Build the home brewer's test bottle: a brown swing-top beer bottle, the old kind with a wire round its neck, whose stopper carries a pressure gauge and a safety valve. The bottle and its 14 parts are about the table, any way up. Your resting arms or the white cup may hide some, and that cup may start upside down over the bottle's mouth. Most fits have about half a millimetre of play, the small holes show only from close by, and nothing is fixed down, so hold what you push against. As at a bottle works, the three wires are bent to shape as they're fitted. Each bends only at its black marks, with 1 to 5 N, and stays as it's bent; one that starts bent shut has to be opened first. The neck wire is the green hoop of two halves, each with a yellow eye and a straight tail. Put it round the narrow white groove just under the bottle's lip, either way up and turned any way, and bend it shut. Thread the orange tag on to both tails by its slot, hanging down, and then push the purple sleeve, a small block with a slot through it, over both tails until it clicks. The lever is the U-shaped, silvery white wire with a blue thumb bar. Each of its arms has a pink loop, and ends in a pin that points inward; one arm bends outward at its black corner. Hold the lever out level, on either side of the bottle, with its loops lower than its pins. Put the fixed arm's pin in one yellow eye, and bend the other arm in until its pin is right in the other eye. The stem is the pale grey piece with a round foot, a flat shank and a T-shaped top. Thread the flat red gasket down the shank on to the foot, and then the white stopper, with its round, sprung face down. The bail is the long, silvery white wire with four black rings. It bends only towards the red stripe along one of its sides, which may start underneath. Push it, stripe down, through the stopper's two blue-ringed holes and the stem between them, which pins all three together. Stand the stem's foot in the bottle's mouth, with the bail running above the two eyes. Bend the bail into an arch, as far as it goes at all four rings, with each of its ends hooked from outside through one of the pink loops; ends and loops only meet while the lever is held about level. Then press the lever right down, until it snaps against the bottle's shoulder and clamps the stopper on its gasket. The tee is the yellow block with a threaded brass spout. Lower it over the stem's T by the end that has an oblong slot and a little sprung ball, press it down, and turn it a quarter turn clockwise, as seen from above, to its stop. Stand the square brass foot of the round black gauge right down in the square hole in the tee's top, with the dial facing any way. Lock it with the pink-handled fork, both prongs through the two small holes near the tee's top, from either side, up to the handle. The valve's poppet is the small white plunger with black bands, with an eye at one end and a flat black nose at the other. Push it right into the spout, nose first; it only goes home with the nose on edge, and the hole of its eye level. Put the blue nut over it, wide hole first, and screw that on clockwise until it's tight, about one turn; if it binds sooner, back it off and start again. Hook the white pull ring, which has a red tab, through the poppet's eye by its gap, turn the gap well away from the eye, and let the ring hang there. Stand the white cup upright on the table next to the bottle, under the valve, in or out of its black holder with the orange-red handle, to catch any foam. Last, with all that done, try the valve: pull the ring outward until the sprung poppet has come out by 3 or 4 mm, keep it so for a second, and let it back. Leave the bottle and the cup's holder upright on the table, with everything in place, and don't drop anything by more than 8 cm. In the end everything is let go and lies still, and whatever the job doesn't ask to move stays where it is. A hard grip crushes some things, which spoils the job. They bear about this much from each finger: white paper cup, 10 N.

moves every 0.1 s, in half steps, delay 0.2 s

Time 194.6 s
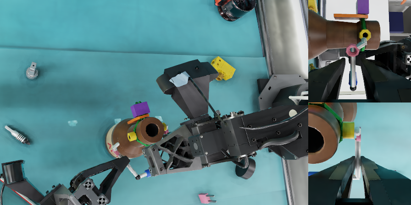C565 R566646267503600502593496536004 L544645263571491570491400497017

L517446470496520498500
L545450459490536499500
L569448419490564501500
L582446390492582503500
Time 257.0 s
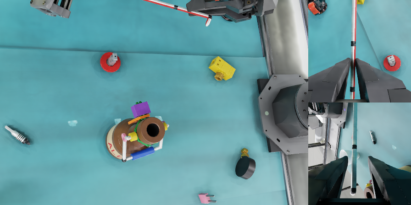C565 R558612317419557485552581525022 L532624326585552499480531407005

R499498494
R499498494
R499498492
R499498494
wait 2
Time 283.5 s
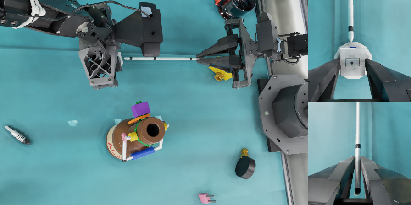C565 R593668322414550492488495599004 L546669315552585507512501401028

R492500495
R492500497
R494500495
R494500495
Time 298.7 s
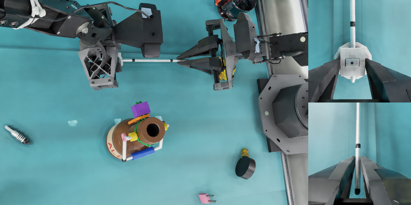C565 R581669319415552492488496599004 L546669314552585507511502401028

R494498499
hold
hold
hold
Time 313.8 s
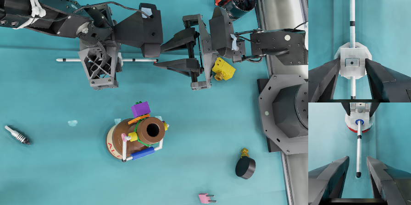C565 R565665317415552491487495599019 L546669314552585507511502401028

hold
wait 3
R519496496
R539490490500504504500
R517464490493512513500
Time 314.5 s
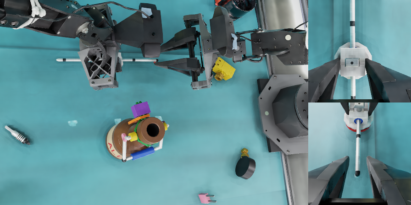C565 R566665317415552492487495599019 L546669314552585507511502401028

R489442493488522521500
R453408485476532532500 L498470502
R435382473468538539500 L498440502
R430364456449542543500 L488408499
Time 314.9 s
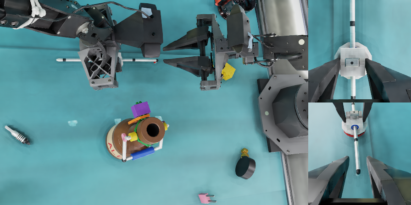C565 R567657317410544499499500600019 L546669314551586507511501401028

R429350446435542547500 L482388498
R449364436425538542500 L472388497
R465380430422532536500 L464394496500496498490
R484398408409524526500 L471404491494484503490
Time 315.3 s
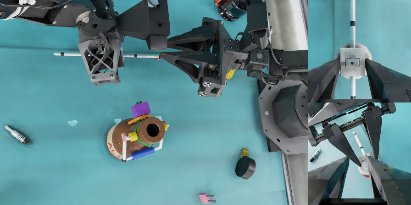C565 R557635310403522513520534592019 L543657313550586506511501401028

R496406389395520521500 L480414482487472507490
R508426372394510511500 L493420471487454513490
R512440367397502503500 L502424462486442515490
R510460386420498497500 L512422461491424513490
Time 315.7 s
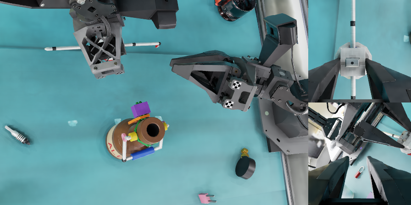C565 R555618295403516519524581553019 L538643311545589507526495404028

R505468402438496495500 L516422465497410512490
R471480431464496496500 L519428476506408505490
R443484448484494500500 L518436482510410499490
R451492469496496500500 L516432486515414488490
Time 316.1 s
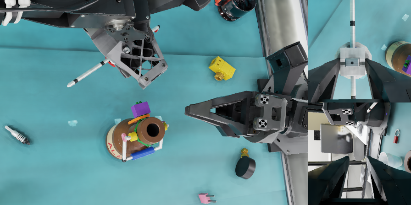C565 R557612277404525511526596509019 L539630304531593519571490431028

R472494481 L513430487518414482490
R485494490 L512428485521418474490
R489494491 L508426485521418470490
R489494493 L505450492516450482490
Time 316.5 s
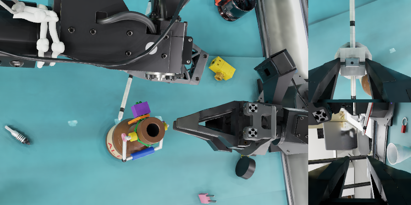C565 R552611273404526508526596503019 L542619301521589539597486481028

R489494493504496502500 L502474500509480493490
R493496493 L499492506506496499490
R496498496 L499494508
R498498498 L499496506
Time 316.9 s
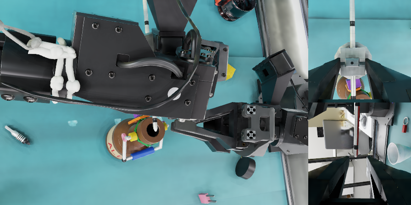C565 R551611272404525507526597505019 L543612298518585550597476507028

L499498506
L500498504
L500498504
hold
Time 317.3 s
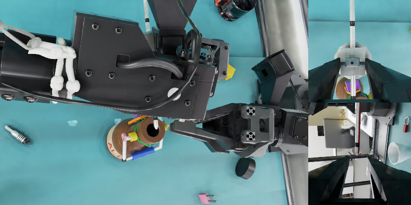C565 R550610272403525507525597505019 L543611299518584552597475507028

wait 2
R498500500
R494502497500502504500
R490502499
R490500499
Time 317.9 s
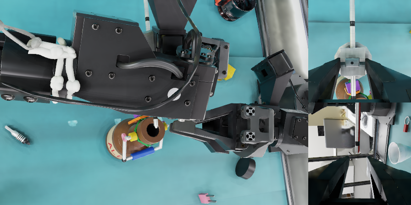C565 R550610272403525507525597504019 L543611299518584552597475507028

R486502498
R484502500
R482502502
R481502504
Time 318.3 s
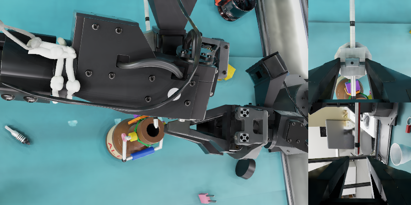C565 R548611271403524508524597504019 L543611299518584552597475507028

R484500502
R486502502
R486502502
R486500502500500502500
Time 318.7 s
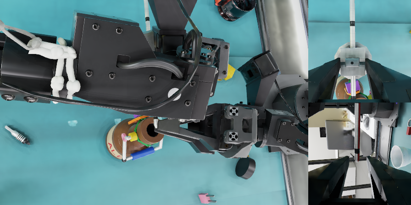C565 R545612272403524508524597504019 L543611299518584552597475507028

R492498503
R498498502
hold
hold
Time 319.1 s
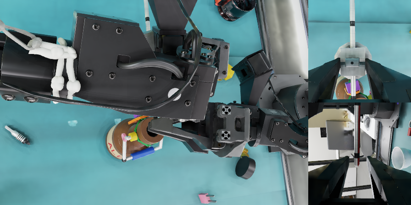C565 R543612272403523508523597504019 L543611299517584552597475507028

R500498500500500500480
R500498500500500500480
R500498500500500500492
hold
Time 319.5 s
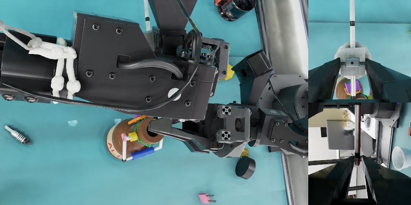C565 R543612272403523508523597504005 L543611299517584552597475507028

hold
hold
hold
hold
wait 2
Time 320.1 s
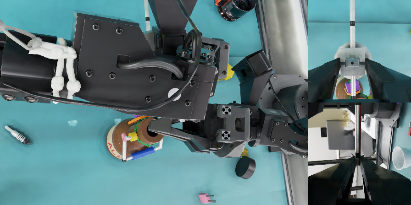C565 R543612272403523508523597504003 L543611299517584552597475507028

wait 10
R502504502524496503498
R504512502548490505498
R506520505562486505498
R506526505564486505498
R507530507564486503498
R507528509564486503498
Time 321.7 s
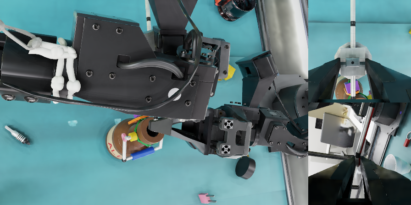C565 R543612272402517507519593531003 L543611299518583552597475507028

R507530511564486503498
R507532511564486503498
R507534513564488503498
R506532517564488503498
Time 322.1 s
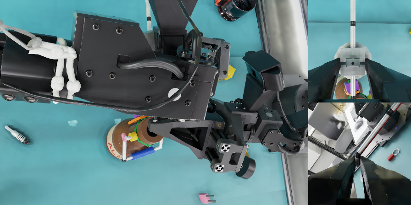C565 R543614273401511502509571570003 L543611299518583552597475507028

R506532517564488503498
R506534519562488501498
R506532519562488503498
R506532521562488503498
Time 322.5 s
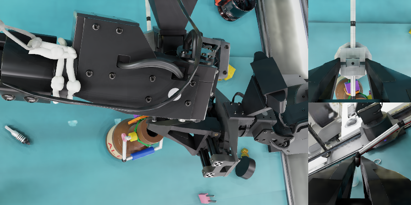C565 R544616273400507498501542591003 L543611299518583552597475507028

R506530523562488503498
R505528525560490500498
R505530525560490500498
R505530525558490500498
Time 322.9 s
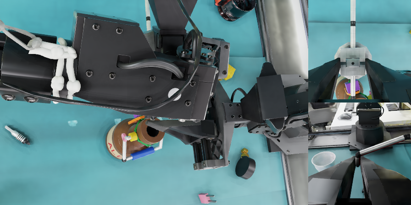C565 R544618275401505491491502600003 L543611299518583552597475507028

R505530527558490500498
R505528529558490500498
R505528527556490500498
R505524529556490500498
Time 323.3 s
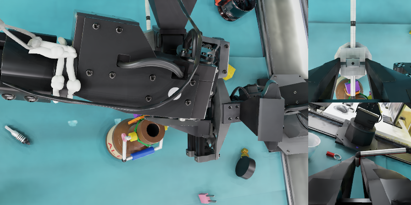C565 R544619277401506484483462591003 L543611300517583552597475507028

R505522529556490500498
R505518527556490502498
R503514525556490502498
R502506522556490504498
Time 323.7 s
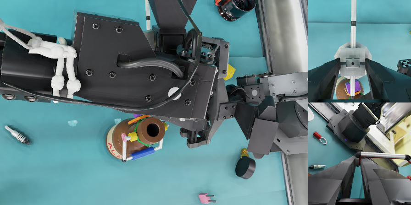C565 R544622279403511479477429567003 L543611300517584552597476507028

R500502518556490504498
R500500516556488504498
R501496508534492504498
R502494502510496501498
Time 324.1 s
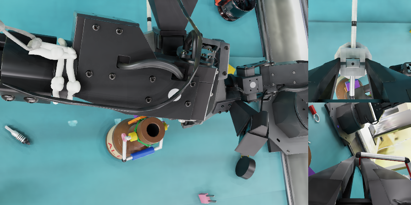C565 R545625283404518477475409533003 L543611299518584552597476507028

R500492498 L498498504
R500492496
R500492496494502501498 L500500504
R502492496492502501498 L500498504
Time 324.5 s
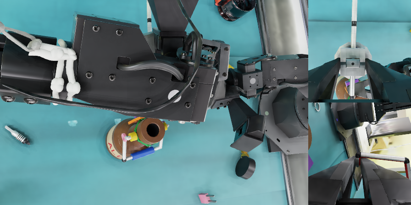C565 R545625285405520476475405520003 L543611299518584552597476507028

R500492496494502501498
R501494494
R502494496
R502496496
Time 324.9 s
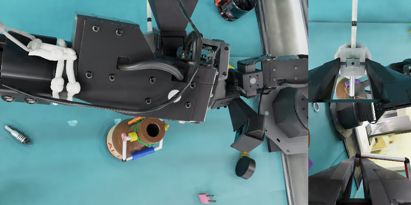C565 R544625285405520477475406522003 L543611299518583552597476507028

R502496498
R502498498
R502496496
hold
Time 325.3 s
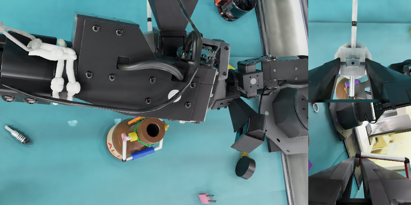C565 R545624284405519477475406523003 L543611299518583552597475507028

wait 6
R500500500500498500516
R500500500500498500516
R498502500500500500511
R498510504
R498510502
R498512502
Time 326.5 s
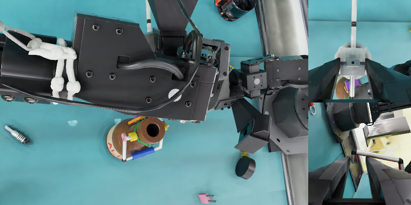C565 R545622284404518476477405523017 L543611299518584552597475507028

R498512500
R498510502
R498508500
R500508502
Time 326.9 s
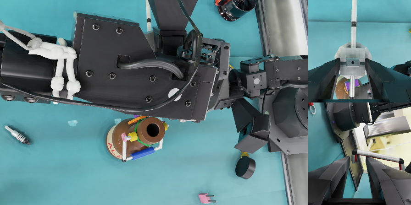C565 R545623284404518476477406523017 L543611299518584552597475507028

R500504502
hold
hold
hold
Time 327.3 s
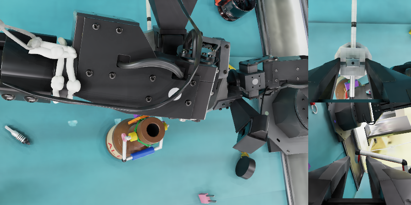C565 R545624284405519476476406523017 L543611300518583552597475507028

hold
R527494507
R555490514
R569482528
R570482540502504502500
R537476568509510507500
R506470591515514512500
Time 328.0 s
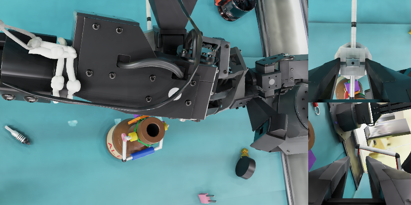C565 R554621286405518475476405521017 L543611300518583552597475507028

R478468614519518514500
R460458628522520516500
R455460634525522515500
R459464634527522515500
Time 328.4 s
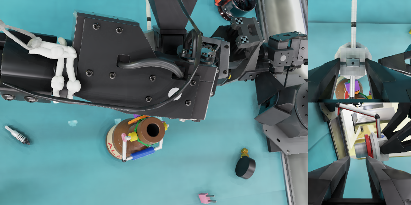C565 R553616300402514484484402513017 L543611299518583552597475507028

R476478588517514510500
R491488545506506505500
R498496514
R501496508
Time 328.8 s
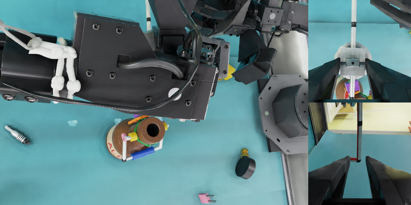C565 R547611319400508495492400501017 L543611299517583552597475507028

R501498510
R501496510
R501496508
R501498508
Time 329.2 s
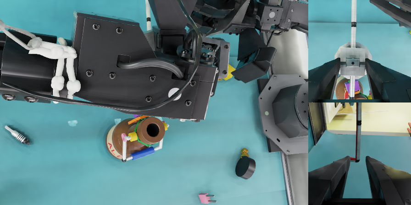C565 R547611319400508495492400500017 L543611299517583552597475507028

hold
hold
hold
hold
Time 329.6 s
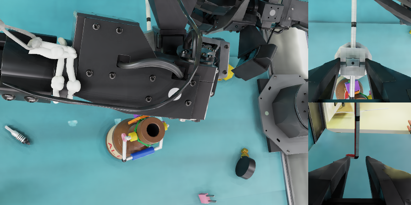C565 R547610320400508495492400501017 L543611299517583552597475507028

R496500498498500500500
R494502497496502498500
R490506497
R488506497
R483506492
R479504490
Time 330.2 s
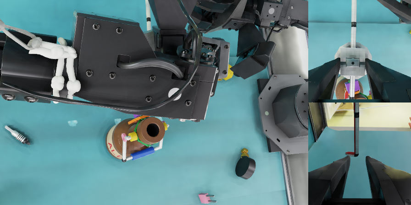C565 R546610321400508497492400503017 L543611299517583552597475507028

R477504487
R479504490
R481504490
R483504492
